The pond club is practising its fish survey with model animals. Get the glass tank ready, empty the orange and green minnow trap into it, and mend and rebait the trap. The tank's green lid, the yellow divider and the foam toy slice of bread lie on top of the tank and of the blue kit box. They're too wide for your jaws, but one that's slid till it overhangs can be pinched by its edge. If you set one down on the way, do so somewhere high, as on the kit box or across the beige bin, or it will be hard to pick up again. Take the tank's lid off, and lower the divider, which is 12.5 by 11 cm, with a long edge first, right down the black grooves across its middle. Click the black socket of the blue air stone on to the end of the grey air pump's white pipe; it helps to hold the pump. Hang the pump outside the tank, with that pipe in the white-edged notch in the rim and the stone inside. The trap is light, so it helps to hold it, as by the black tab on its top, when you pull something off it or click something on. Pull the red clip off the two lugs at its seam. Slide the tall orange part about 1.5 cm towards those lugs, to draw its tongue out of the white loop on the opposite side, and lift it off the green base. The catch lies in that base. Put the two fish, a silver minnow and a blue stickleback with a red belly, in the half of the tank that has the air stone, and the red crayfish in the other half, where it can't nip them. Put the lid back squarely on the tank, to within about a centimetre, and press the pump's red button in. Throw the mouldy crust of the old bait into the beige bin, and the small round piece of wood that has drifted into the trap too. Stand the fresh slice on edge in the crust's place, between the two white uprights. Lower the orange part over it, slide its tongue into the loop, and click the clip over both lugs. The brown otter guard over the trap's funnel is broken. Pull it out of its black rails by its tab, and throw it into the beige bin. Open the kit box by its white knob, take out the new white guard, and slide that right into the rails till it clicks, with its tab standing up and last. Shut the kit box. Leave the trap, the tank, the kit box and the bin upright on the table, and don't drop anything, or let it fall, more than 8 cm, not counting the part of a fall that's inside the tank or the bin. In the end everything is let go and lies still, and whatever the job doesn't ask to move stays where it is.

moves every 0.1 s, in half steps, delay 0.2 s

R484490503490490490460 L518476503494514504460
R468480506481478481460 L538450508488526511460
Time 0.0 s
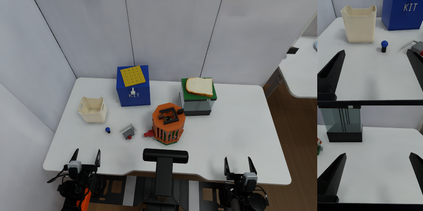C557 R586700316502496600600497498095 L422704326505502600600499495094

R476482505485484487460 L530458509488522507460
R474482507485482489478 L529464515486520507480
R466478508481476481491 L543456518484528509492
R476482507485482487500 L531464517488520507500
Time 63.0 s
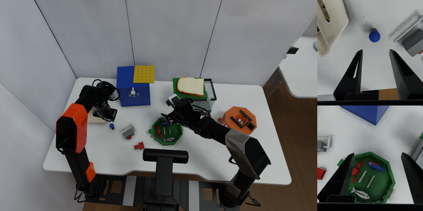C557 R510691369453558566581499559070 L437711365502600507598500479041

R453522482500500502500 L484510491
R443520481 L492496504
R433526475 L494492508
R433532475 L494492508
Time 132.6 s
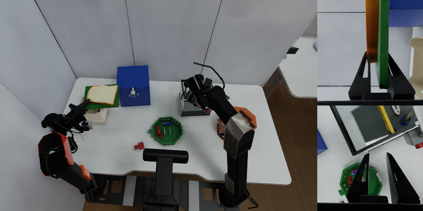C557 R544687380503583555589523460025 L421681377555500583501600500018

R459532474485526517500
R459536480485526517500
R459538482485526517500
R461540486487528517500
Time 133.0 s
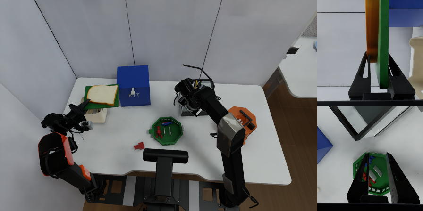C557 R536693375502589546575530441025 L421681377555500583501600500018

R461544488487528517500
R463544488485526517500
R463544490485526517500
R463544490487528517500
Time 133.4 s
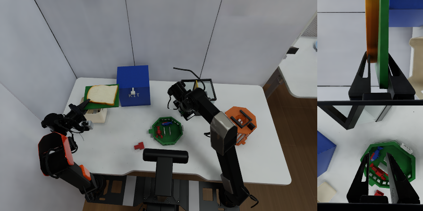C557 R528700373498592538556533424025 L421681377555500583501600500018

R463544490487528519500
R463544488485528519500
R467542488487526517500
R478528491492514508500
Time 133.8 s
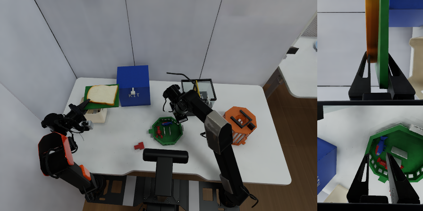C557 R521708372491595530533532411025 L421681377555500583501600500018

R488528493492506502500
R490528494492506500500
R492532496494506498500
R492530496494506498500
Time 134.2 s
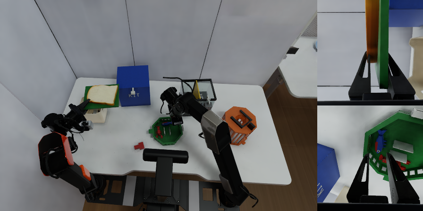C557 R518714370488596526522528406025 L421681377555500583501600500018

R494522494494504500500
R494518494
R496516496496504500500
R496516496496504500500
